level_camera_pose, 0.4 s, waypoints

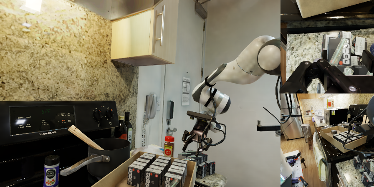R 253 269 814, -50 77 -40, -71 -9 70, 64. Camera 325, 0 0 100, 100 -5 0
R563567454450577460429491570064

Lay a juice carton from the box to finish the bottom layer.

R548550434474592470424500565063
